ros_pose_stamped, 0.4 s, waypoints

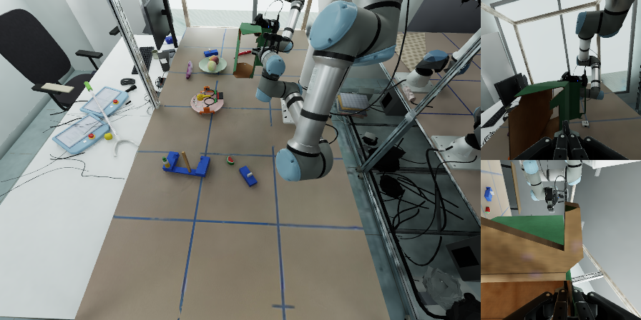R 347 -311 400, 54 77 33, -13 -30 94, 4. L 303 32 431, 13 -96 -26, -98 -8 -18, 0. Camera 388 1115 996, 1 -56 -83, -100 -3 1
right_pose: {position: {x: 0.3468, y: -0.3105, z: 0.3997}, orientation: {x: 0.193, y: 0.547, z: 0.784, w: 0.221}}
right_gripper: {position: 0.0041}
left_pose: {position: {x: 0.3027, y: 0.0321, z: 0.4306}, orientation: {x: 0.544, y: -0.578, z: 0.494, w: 0.355}}
left_gripper: {position: 0.0000}

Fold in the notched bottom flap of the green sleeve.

right_pose: {position: {x: 0.3468, y: -0.3104, z: 0.3999}, orientation: {x: 0.193, y: 0.547, z: 0.784, w: 0.221}}
right_gripper: {position: 0.0000}
left_pose: {position: {x: 0.2970, y: 0.0041, z: 0.4394}, orientation: {x: 0.553, y: -0.562, z: 0.511, w: 0.341}}
left_gripper: {position: 0.0003}
